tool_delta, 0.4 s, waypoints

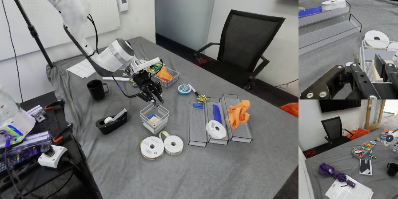R 18 508 531, 56 53 -64, -71 -8 -70, 32. Camera 624, -4 68 74, 100 5 0

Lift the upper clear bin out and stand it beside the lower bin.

R500497527502501503499
